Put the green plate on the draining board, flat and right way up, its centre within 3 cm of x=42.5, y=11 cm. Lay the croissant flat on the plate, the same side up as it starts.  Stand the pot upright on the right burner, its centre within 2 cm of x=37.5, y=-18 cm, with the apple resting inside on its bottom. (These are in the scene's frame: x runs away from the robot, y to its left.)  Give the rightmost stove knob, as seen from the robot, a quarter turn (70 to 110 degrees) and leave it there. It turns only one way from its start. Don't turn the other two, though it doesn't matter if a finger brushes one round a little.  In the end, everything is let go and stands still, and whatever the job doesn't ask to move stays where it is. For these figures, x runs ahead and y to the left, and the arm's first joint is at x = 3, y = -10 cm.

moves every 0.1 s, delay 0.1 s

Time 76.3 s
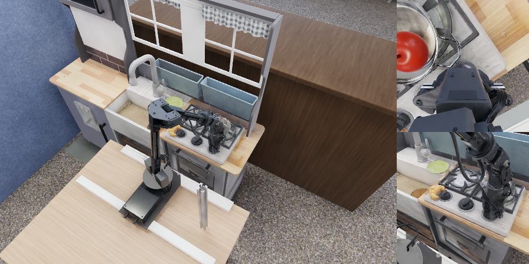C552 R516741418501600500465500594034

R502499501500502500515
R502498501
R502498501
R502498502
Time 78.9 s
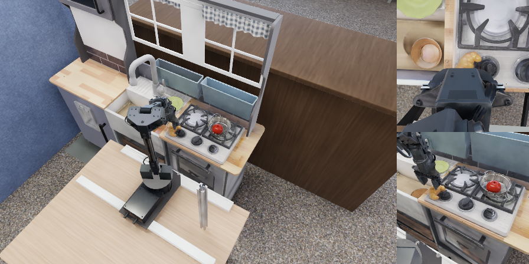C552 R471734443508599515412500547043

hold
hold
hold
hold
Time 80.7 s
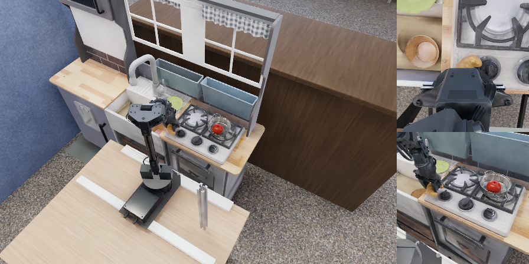C552 R472736443509599512411502546033

R498491502
R498496501
R498496502
R498496502
R498496502
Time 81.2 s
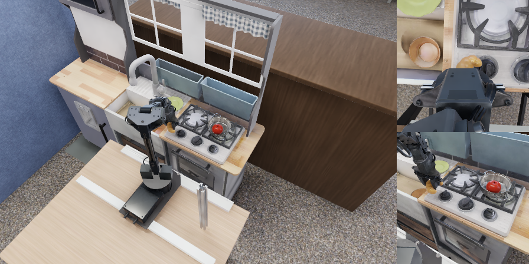C552 R472734443509599514411502546033

R499497500
R499497501
hold
hold
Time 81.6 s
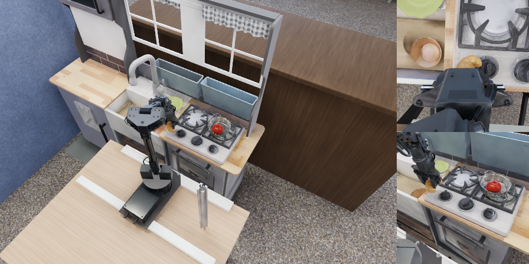C552 R471733443508599514411501546033

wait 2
R499502512
R497504523
R495505541
R493508551497499500490
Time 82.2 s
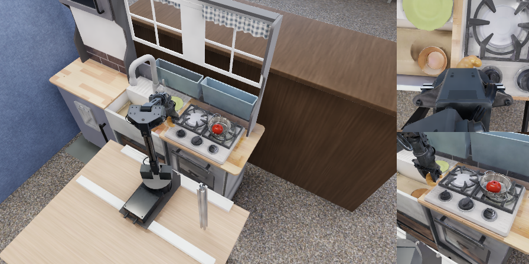C552 R471731451508598518411499545033

R493508559
R493509558498499500490
R493513555
R494517552
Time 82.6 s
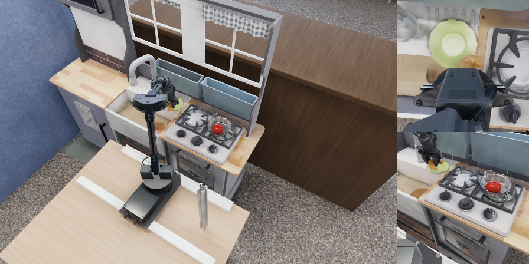C552 R469731474508598517410500544033

R499525531
R503531513
R503526504
R503519504
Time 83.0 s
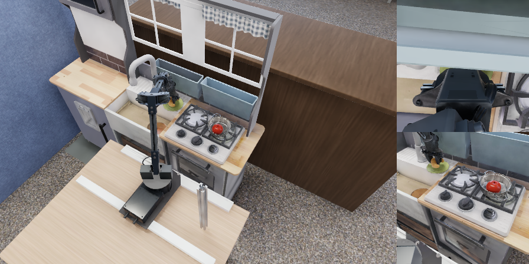C552 R469739485508599515410501543033

R502511502501501500514
R501506501501500500512
R502505500500500500510
R502505499
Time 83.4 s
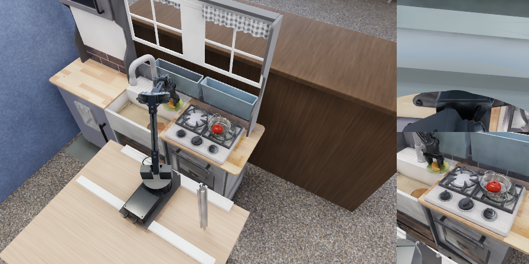C552 R469741486508598516410500543044

R502505499
R502504500
R501505499
R501503500
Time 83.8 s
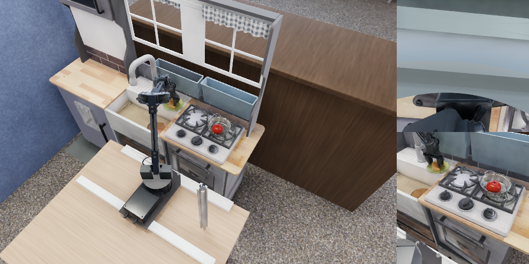C552 R469742487508598516410500543044

R501502499
hold
hold
R498487495
R494474489498500500500
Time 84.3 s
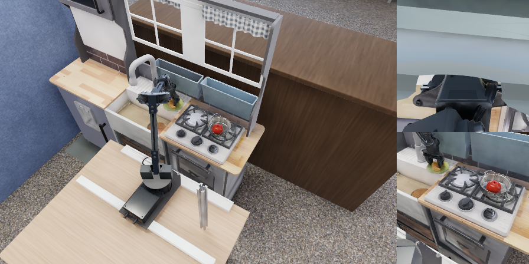C552 R469742486508598516410500543044

R487465477498500500506
R481457470501500500506
R476461465501499499508
R475467465500499499505
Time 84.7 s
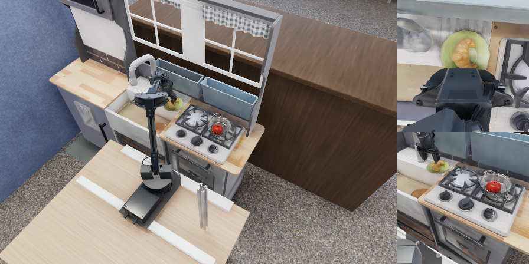C552 R465731478507599515410500544050

R481476474500499499505
R488483483
R494492490
R497495495
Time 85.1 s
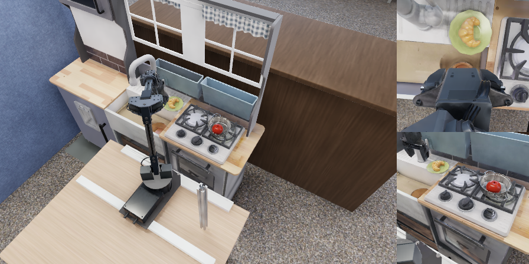C552 R458723469507599515410499544056

R498497497
R499497497
R499498497
R499498497
R499498498
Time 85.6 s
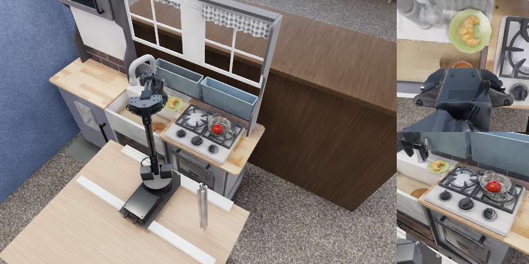C552 R458722469507599515410500544056

R499498499
hold
hold
hold
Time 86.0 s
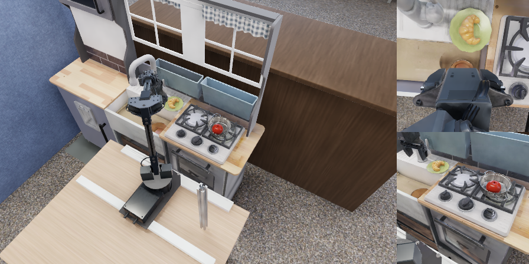C552 R458722468508599515410501543056

hold
hold
hold
hold
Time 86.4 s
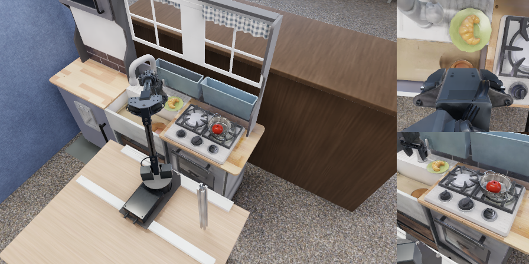C552 R458722468508599515410501543056

hold
hold
hold
hold
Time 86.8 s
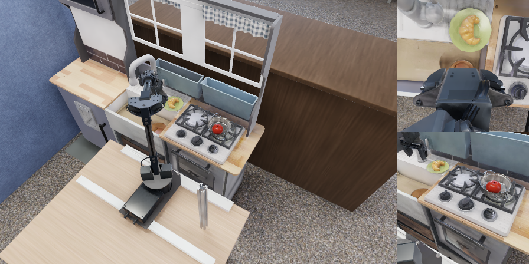C552 R458722468508599515410501543056

hold
hold
hold
hold
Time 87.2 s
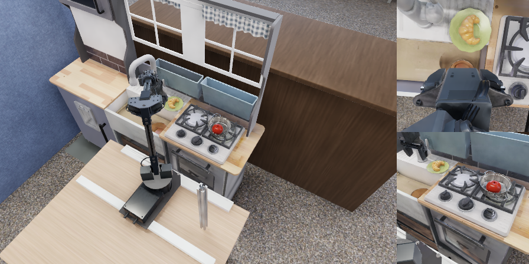C552 R458722468508599515410501543056

done
